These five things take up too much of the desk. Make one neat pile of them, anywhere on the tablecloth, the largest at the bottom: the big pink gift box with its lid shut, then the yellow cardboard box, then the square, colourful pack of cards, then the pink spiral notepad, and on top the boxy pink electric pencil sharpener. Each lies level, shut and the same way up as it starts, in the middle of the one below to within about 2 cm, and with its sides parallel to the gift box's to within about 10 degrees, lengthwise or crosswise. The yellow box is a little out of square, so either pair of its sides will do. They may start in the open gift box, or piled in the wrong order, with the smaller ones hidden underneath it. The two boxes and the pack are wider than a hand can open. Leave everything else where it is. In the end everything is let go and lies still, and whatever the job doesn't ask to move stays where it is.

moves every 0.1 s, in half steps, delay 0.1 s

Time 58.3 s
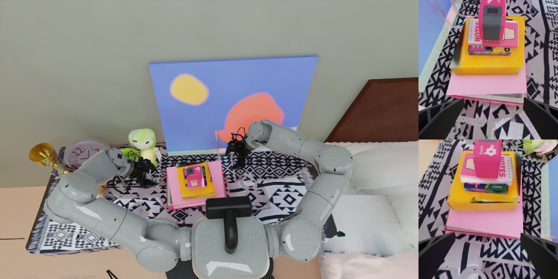C558 R516769388447584488478500598079e601687342 L429769369553584512521500402080e401658305

hold
hold
hold
hold
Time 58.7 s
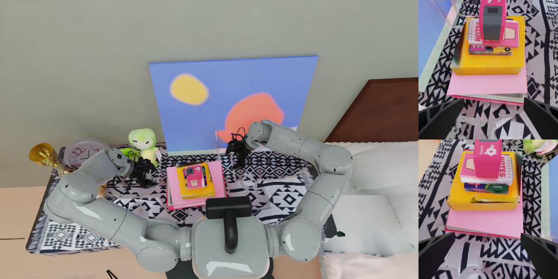C558 R516769388447584488478500598080e601687342 L429769369553584512521500402080e401658305

hold
hold
hold
hold
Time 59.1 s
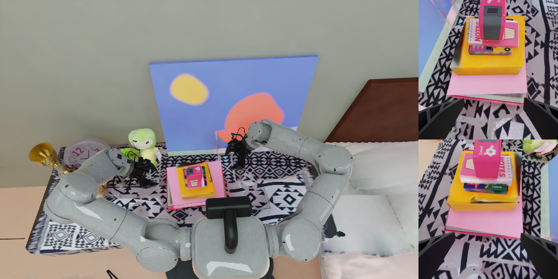C558 R516769388447584488478500598080e601687342 L429769369553584512521501402080e401658305

hold
hold
hold
hold
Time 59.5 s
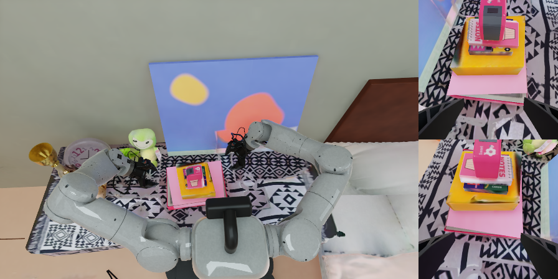C558 R516769388447584488478500598080e601687342 L429769369553584512521501402080e401658305

done
